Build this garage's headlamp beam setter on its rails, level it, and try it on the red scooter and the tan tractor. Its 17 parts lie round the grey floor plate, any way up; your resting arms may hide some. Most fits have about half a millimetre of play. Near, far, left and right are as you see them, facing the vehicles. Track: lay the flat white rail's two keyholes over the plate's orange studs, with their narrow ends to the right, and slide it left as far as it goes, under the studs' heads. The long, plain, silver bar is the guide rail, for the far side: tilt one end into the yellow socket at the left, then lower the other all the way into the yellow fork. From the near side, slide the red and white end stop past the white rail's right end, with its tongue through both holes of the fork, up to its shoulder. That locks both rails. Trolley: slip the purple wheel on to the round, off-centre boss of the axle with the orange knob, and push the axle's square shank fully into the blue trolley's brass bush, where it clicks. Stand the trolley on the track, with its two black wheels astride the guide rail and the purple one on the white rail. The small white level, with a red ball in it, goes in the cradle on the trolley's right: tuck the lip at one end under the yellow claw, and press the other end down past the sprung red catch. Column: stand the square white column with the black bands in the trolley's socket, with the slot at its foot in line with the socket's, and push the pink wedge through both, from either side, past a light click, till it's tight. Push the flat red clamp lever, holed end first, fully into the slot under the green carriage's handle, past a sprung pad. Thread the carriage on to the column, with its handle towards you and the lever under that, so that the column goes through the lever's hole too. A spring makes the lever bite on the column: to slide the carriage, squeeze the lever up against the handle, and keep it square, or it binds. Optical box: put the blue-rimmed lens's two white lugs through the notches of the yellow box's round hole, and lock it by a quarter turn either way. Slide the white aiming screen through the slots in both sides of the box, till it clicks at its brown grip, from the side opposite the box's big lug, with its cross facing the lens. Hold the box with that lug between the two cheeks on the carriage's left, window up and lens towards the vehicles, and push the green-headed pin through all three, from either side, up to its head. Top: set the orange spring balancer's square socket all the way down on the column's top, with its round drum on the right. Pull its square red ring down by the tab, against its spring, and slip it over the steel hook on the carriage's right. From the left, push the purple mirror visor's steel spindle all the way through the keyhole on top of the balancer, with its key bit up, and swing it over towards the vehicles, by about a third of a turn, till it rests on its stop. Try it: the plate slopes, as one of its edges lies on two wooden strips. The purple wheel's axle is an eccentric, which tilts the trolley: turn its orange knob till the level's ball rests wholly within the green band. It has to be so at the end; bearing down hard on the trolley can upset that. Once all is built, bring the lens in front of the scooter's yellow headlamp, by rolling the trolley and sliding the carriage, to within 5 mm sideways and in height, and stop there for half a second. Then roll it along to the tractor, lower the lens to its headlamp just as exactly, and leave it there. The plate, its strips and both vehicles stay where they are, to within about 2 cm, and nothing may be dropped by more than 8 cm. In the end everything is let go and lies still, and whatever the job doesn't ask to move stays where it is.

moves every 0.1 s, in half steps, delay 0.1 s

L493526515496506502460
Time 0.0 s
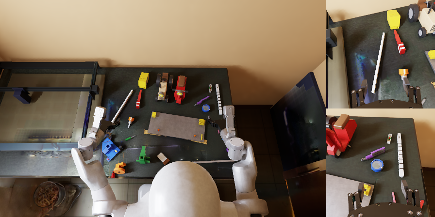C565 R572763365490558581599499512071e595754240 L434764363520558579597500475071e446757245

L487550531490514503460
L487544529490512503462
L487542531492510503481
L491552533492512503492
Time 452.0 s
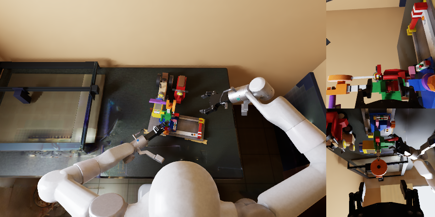C565 R545719362431572511485500401068e629669285 L508766356581499559502600499051e404720277

hold
L500504498
L500504498
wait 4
L479502484
L462502472
L459504468
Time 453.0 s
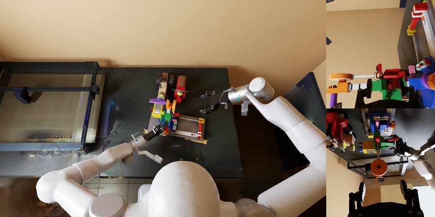C565 R545719362431572511485500401068e629669285 L506766355581499559502600499051e403719276

L478504478
L484502480
L484502480
L480504480
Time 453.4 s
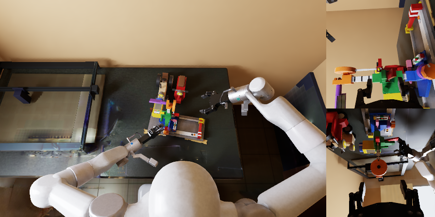C565 R545719362431572511485500401068e629669285 L501766351581499559502600499051e400716273

L484504482
L487504485
L491504487
L491502487
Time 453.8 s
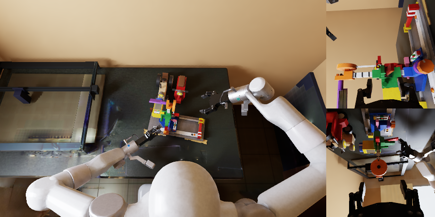C565 R545719362431572511485500401068e629669285 L497766349581499559501600499051e398715271

L491502485
L491502485
L495502489
L499502494
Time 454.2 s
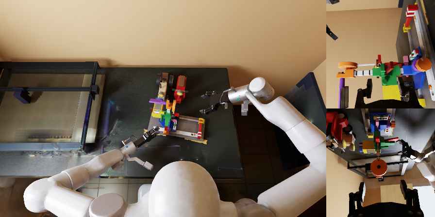C565 R545719362431572511485500401068e629669285 L495766347581499559501600499051e397714269

L503502494
L503502494
L503502494
L501502494
L501502494
L500502498
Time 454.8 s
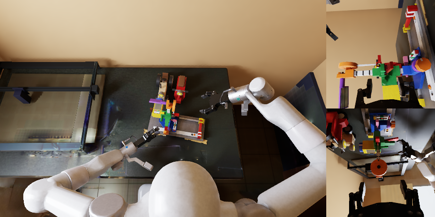C565 R545719362431572511485500401068e629669285 L495766347581499559501600499051e397714269

hold
hold
hold
hold
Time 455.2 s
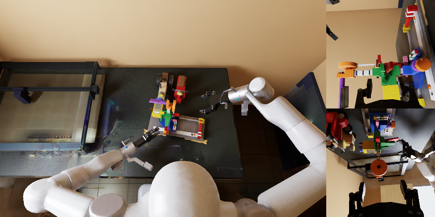C565 R545719362431572511485500401068e629669285 L495766347581499559501600499051e397714269

hold
hold
hold
hold
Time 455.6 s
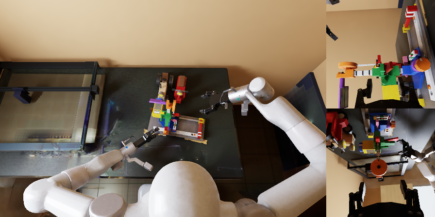C565 R545719362431572511485500401068e629669285 L495767347581499559501600499051e397714269

hold
hold
hold
hold
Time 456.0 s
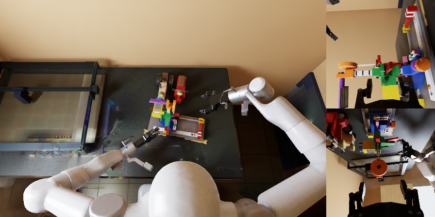C565 R545719362431572511485500401068e629669285 L495767347581499559501600499051e397714269

done
